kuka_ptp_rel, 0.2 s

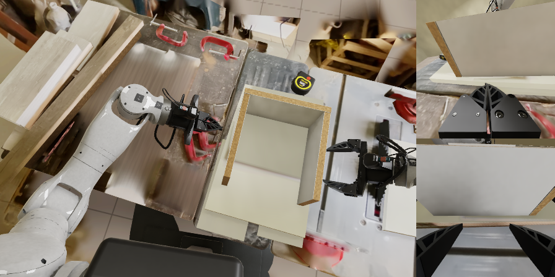R joints 2 -15 -50 -70 66 -38 66, 341 -340 48, 10 83 -55, 99 -12 0, 89. L joints 70 -65 -63 -82 -4 3 -69, 411 -12 46, 4 -90 -44, -99 0 -11, 0. Camera 107 -28 801, 33 5 -94, 15 -99 0

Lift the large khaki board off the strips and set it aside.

R: PTP_REL {A1 -0.42, A2 -0.56, A3 0.01, A4 0.43, A5 0.24, A6 -0.54, A7 0.09}
L: PTP_REL {A1 -0.86, A2 0.69, A3 1.77, A4 0.40, A5 -1.16, A6 -0.22, A7 1.10}
